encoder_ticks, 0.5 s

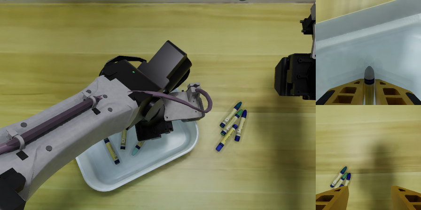R joints -4 84 69 -57 -1 -4, 322 -247 159, 33 0 -94, 1 -100 0, 45. L joints -38 108 67 -42 6 38, 270 -1 20, 3 -15 -99, -97 -24 1, 9. Camera 134 -21 647, 26 3 -96, 4 -100 -2
2003,3001,2839,1402,2038,2004,45,1614,3282,2807,1573,2120,2482,9

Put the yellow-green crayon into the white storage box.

2003,3001,2839,1402,2038,2004,46,1613,3283,2815,1572,2119,2480,0
